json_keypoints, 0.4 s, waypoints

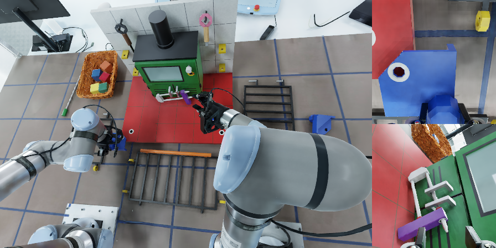R 559 -88 170, 60 73 -33, 52 -4 85, 46. L 383 312 79, 0 26 -97, -100 0 0, 35. Camera 160 -198 895, 37 18 -91, 7 -98 -16
{"right": {"points": [487.6, -175.2, 209.6, 542.1, -86.5, 141.4, 576.7, -89.1, 197.6]}, "left": {"points": [383.0, 280.8, 195.5, 355.6, 311.5, 79.5, 410.3, 311.5, 79.5]}}

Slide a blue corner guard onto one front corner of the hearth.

{"right": {"points": [487.5, -175.1, 209.5, 542.1, -86.5, 141.3, 576.6, -89.1, 197.6]}, "left": {"points": [388.6, 275.8, 186.3, 378.5, 306.5, 70.3, 398.5, 306.5, 70.3]}}
